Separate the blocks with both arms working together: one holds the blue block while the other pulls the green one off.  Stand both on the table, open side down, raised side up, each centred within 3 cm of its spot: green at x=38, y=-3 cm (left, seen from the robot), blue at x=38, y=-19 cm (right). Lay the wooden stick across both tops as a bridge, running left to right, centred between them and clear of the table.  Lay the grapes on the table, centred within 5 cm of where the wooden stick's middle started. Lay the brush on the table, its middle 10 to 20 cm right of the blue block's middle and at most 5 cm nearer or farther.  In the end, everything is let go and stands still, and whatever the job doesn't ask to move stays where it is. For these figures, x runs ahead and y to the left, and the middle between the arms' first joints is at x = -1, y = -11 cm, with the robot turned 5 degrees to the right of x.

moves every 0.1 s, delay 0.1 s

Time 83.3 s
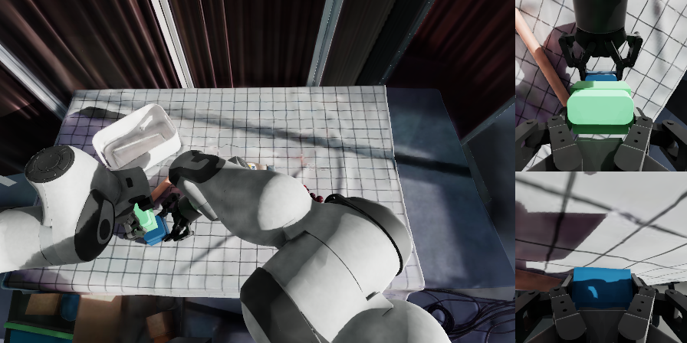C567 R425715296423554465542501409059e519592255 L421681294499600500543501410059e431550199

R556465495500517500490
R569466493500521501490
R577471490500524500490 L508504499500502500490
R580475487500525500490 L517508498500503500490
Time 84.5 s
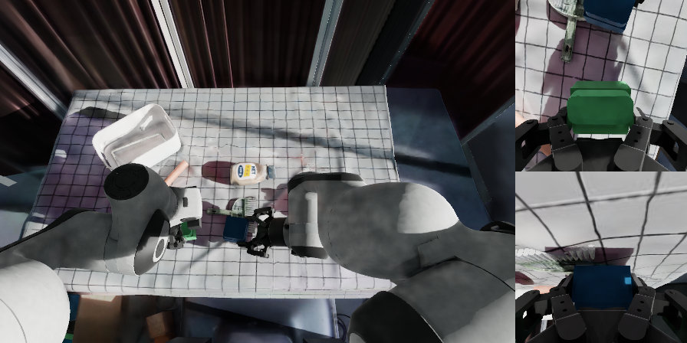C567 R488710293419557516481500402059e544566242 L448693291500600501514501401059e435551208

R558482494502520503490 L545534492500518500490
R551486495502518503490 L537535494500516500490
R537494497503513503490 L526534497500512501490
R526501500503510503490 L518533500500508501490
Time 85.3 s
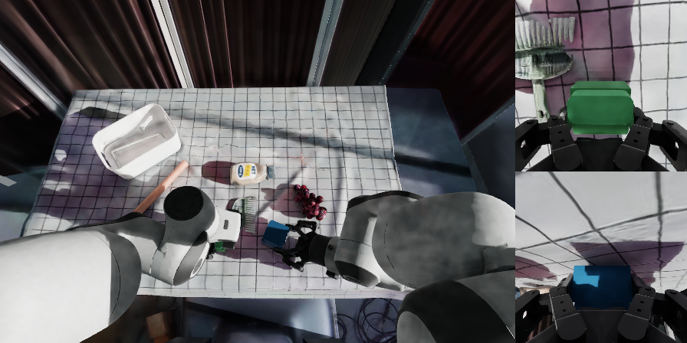C567 R513713289425557534459501409059e553564241 L465710287501600501490501401059e440556226

R496502510502503502490 L501509503
R497500511502502502490 L502507502
R498500510501502501490 L502506501
R498501510501502501490 L502506501
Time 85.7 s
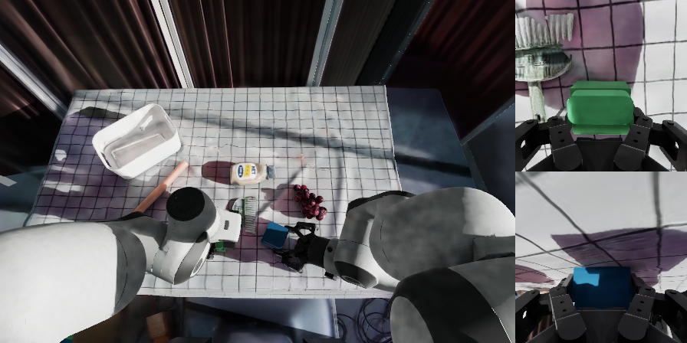C567 R512715289425556535459501409059e552566243 L465713288501600500490500401059e441558229

R498502509501503501490 L502505501
R498502509501503501490 L501504501
R499502508500503501490 L501503501
R499502508 L501502501
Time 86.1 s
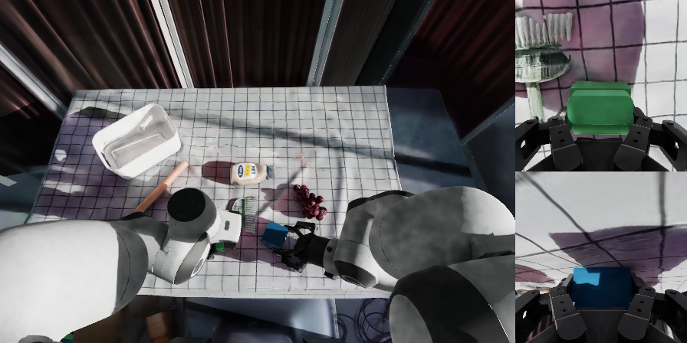C567 R512715289424555535459501409059e552566243 L465714288500600500490500401059e441558230

R499502508 L502502501
R499502508 L502502501
R499502508 L502502501
R499502508
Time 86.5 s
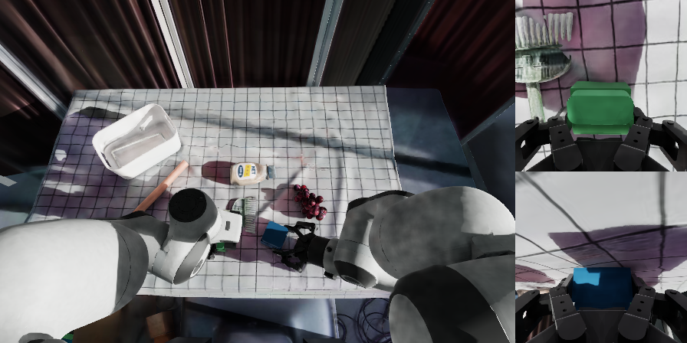C567 R512715289424555535459501409059e552566243 L465714288500600501490501401059e441558230

R499502508
R499502508
R499502508
R499502508500502501526 L500501500499500500526
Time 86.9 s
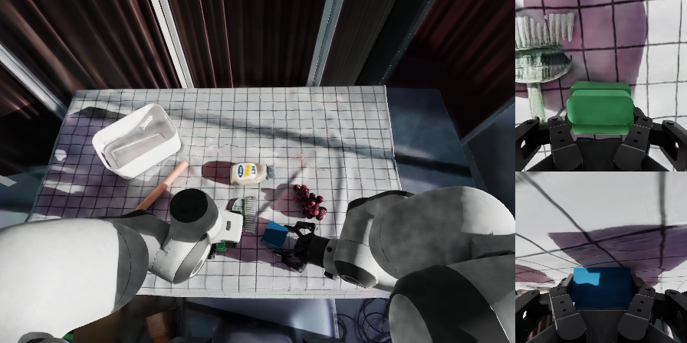C567 R512715289424555535459501409059e552566243 L466714288500600501490501400059e441558230

R499502508500502501526 L500501500499500500526
R499502508500502501526 L500501500499500500526
R499501508500502501520 L500501500500500500520
R499498508501502501512 L500499500500500500511
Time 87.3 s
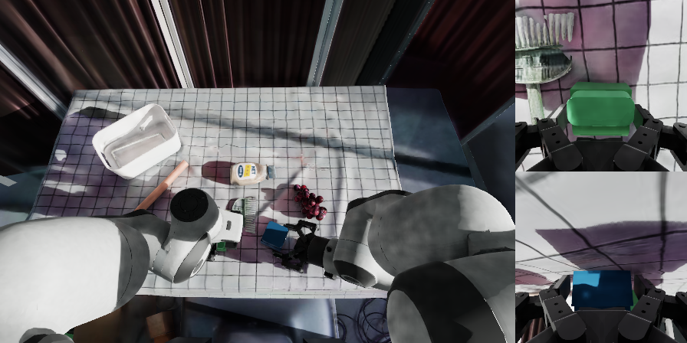C567 R512716289425555535458501409077e552567244 L466714288500600501490501400078e441559231

R498496506 L499498500
R498495504 L499497500
R497495501 L499497499
R497496499 L499497499
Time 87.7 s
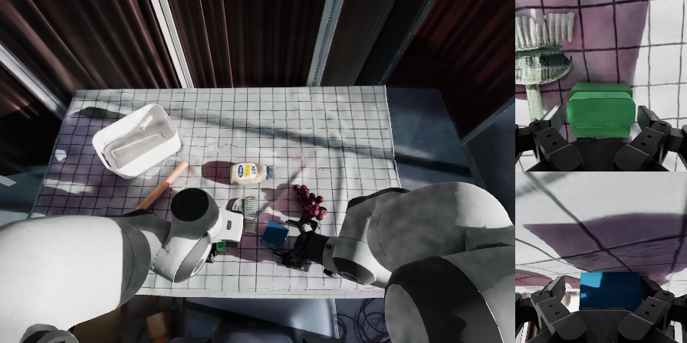C567 R513717291425555537457501410085e552567245 L466715288500600500490500400085e441559232

R498496499 L499497499
R499497499 L499497499
R500497499 L499497499
R500497499 L499498499
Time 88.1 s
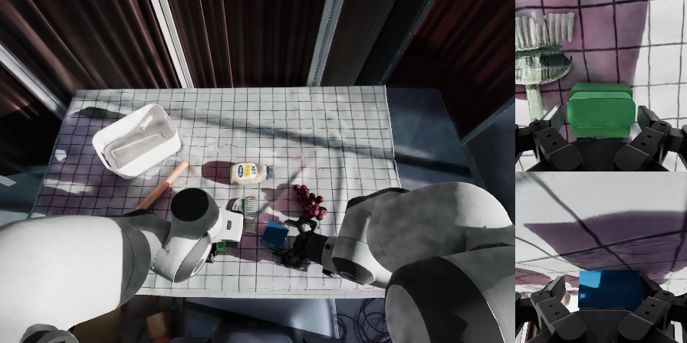C567 R512716292425555537457501410085e553567245 L466715288500600501490501400085e441559231

R508492495 L499487499
R515487491 L499477499
R514476490498498495500 L498458497
R511467490495495491500 L498443496499499500500
R490465498491491482500 L482445508499490500500
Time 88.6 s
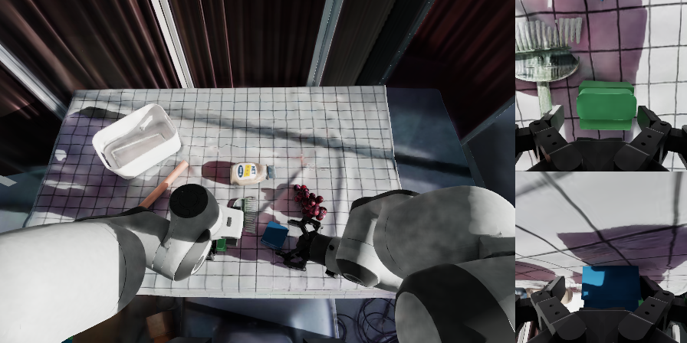C567 R514714291426556537457502410085e553565241 L466709290500600501491501400085e440556226

R469465508488489476500 L466452519500480500500
R448468514487487471500 L450473531499472500500
R438473520488486469500 L442492539498466500500
R441480523490488469500 L441507544497463499500
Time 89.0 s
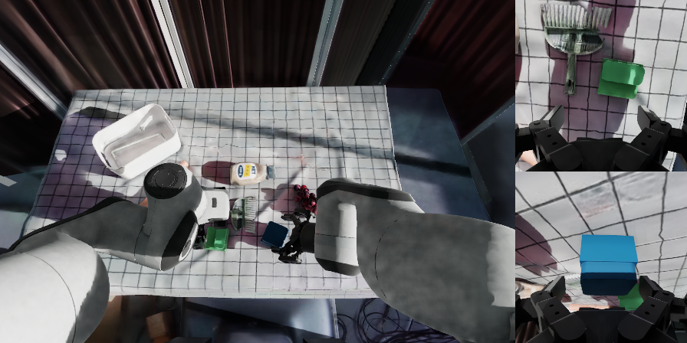C567 R507705292437574523467501405085e549558229 L457695296499600503510503401085e437552215

R458490521493492477500 L461512533497474499500
R468497520495495479500 L463517535497474499500
R480503518496497483500 L480516524496482499500
R478506519495496481500 L473516531497478499500
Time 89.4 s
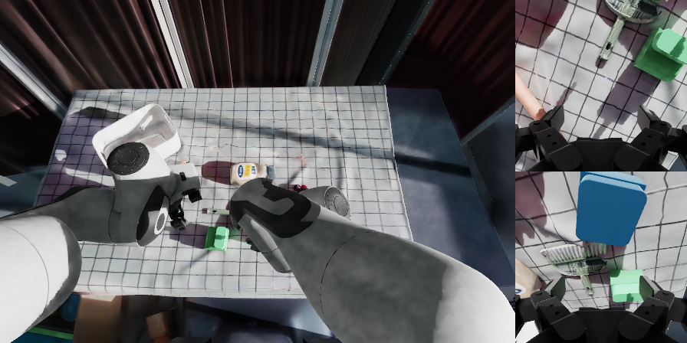C567 R492699296454588510479501402085e542557224 L442695306499600503539503408085e434554220

R476507519497497483500 L481514524497484500500
R468506522497496480500 L470515531497478500500
R470506520498496483500 L478513523497484500500
R464507522498495480500 L472514528497481499500
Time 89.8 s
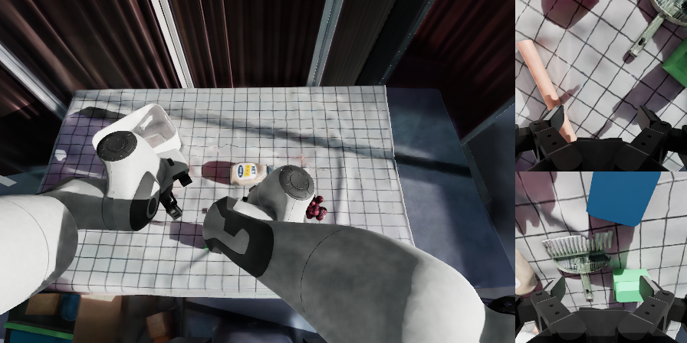C567 R486698300469595505486500401085e538558225 L434697313499600503556503417085e432556226

R461509524497494477500 L468515532497478499500
R461511525498494478500 L466515533497478499500
R461513527499495480500 L467516533497479499500
R469515525500497484500 L475516527497485499500
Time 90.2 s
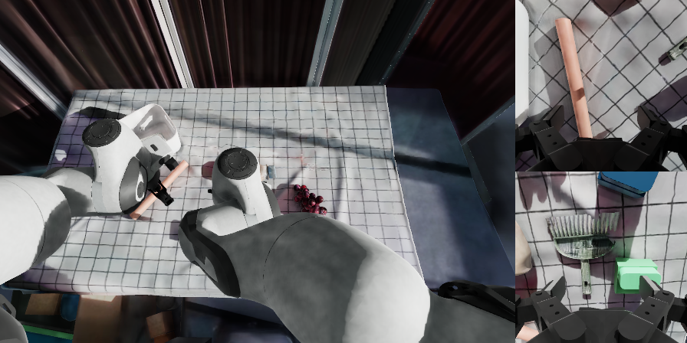C567 R475698303487599500494499400085e531561228 L424698320498600502571503430085e430559232

R476516523501498488500 L482515523497489498500
R487514519502500491500 L492513515497494498500
R494511515502500493500 L497510510497496498500
R499508512502501495500 L501509506498497498500
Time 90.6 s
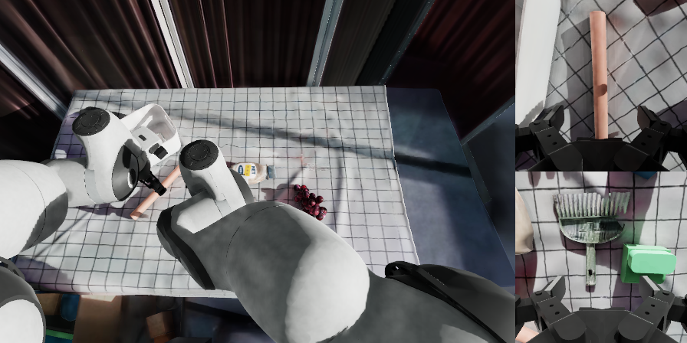C567 R467701306496600498496498400085e524566231 L418700326498600502578503437085e429562237

R500505510502501495500 L502507503498498499500
R500504508502501496500 L502507502498498499500
R499504507502501496500 L502507502
R498504505502500497500 L502507502
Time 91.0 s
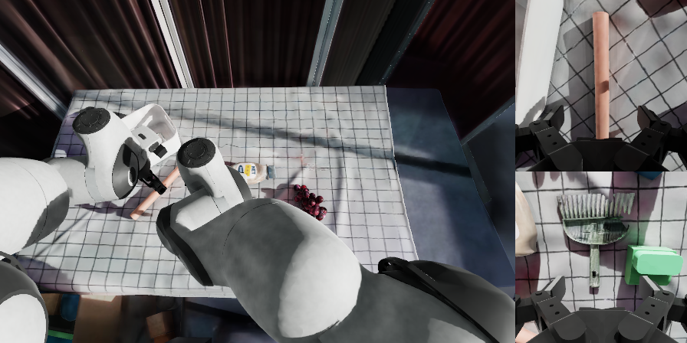C567 R468701308498600499496499400085e523567232 L418701327498600501579502438085e428562238

R498504503 L502505502
R499503502 L502503502
L502501501
hold
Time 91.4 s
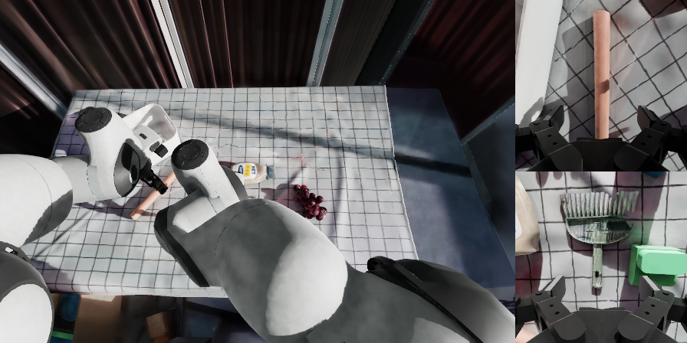C567 R467702309500600500496500400085e521568232 L418702327499600500579501439085e428563240

R501498501 L501498500
L501498499
hold
hold
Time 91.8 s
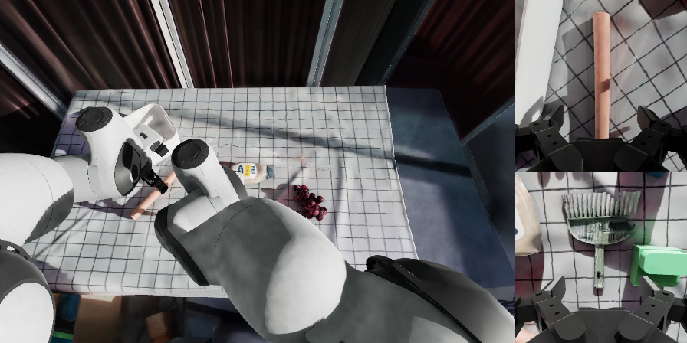C567 R467702309500600501496501400085e521568233 L418702328499600500579501439085e428563240

R500499498
R501499498
R501499498
R501499498
R501499498
R501499498
R501499498
R501499498
R501499498
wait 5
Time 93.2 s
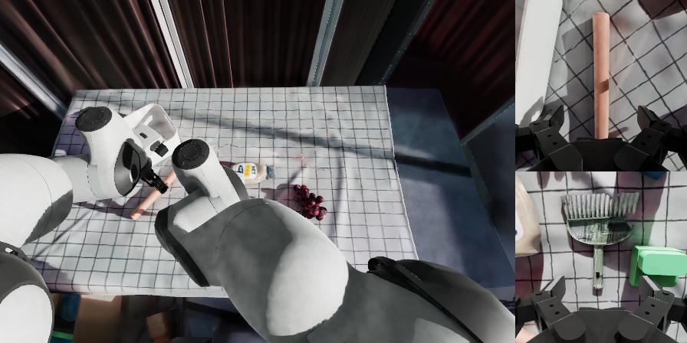C567 R467702309500600500496500400085e521568232 L418702327499600500579501439085e428563240

hold
hold
hold
R503510504500501500460 L500511501500500500464
R506519506500502500460 L501521501500500500464
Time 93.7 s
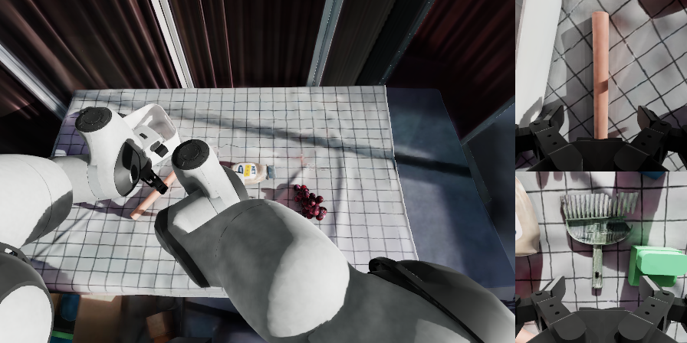C567 R467702308500600500496500400083e522568232 L418702327499600500579501439084e428563240

R505529506500502500460 L501531502500500500467
R503537507501502500462 L501540505501500500476
R499537506501502500471 L501540507501500500486
R496534505501501501480 L500536508501500500495
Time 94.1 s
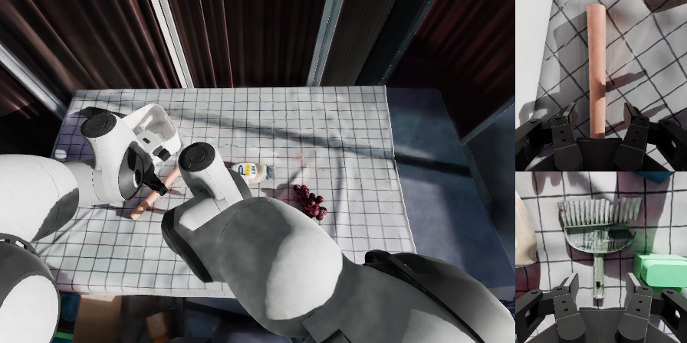C567 R470707309501600500494500400051e521570234 L419707326499600499579500439051e428565242

R494526505500501501489 L499527509
R494519506 L499519510
R493513507 L498513512
R493511508 L498511512
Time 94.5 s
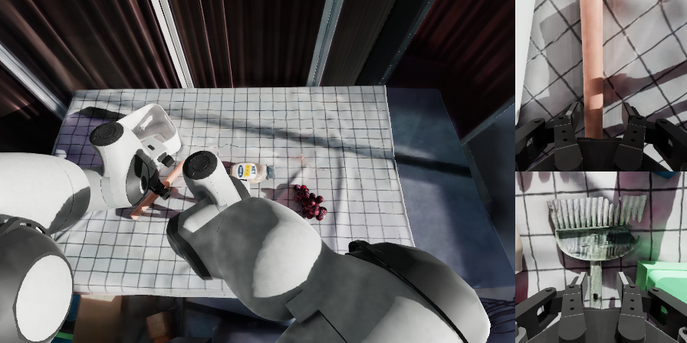C567 R471713308502600500495500400035e519573237 L419714325499600498579499439050e428568246

R492510508 L498510511
R492511508 L498509511
R492511508 L498509510
R493511508 L498509510
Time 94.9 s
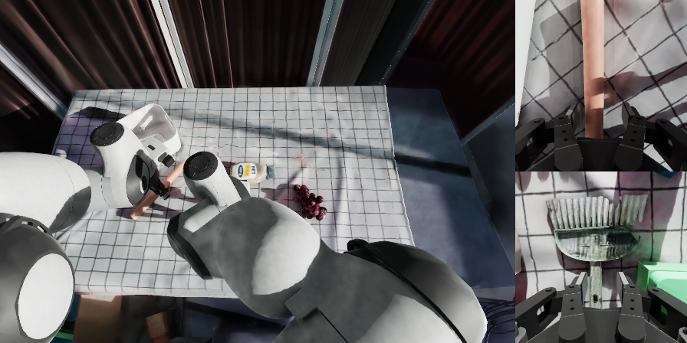C567 R471714308502600500495500400035e518573237 L419714325499600498580500439050e428568247

R493510508 L498509510502500500460
R493509508 L499509509501500500460
R492508508 L499507507501500500460
R492508508 L499504504500501500463
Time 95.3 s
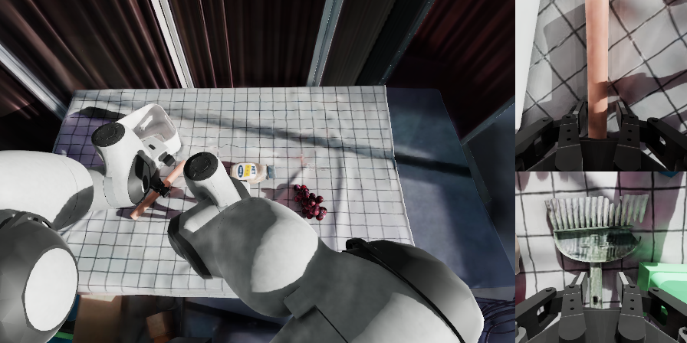C567 R471715308502600500494500400035e518574238 L419716327499600500580500440033e428569248

R493508507 L499501502500501500472
R495507505 L500499500500501500479
R497504503 L500499499500501500479
L500499498500501500479
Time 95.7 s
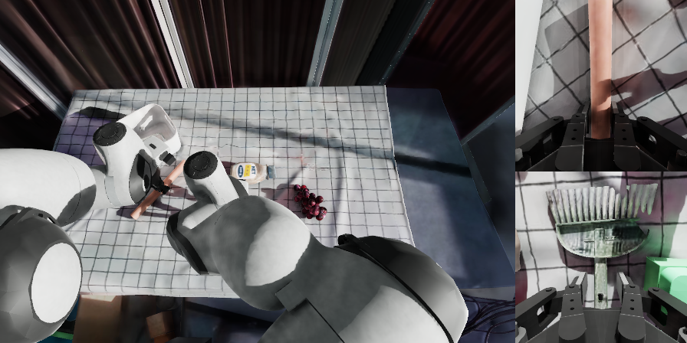C567 R469717310500600500494500400035e517575239 L419717328499600500580501440021e428570250

hold
R501498499 L500499498
R501498498 L500499498
R501498498 L500499498
